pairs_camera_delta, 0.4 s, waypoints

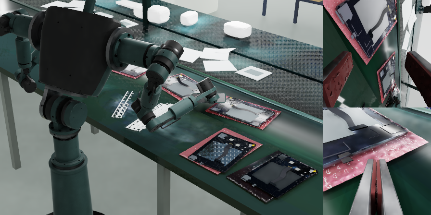R 201 -47 2486, -6 -3 100, 100 -3 6, 0. L -285 -285 2675, 75 36 56, 54 -82 -18, 50. Base. Head 0 62. Camera 1126, 0 -88 -47

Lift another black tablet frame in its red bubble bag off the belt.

R: position x=+2 y=-5 z=+10 rotation rx=-0.2 ry=+0.0 rz=-0.1 | L: position x=+0 y=+0 z=+0 grip=+1 | base forward=+0 left=+0 turn_left=+0.0 | head pan=+0.0 tilt=+0.1
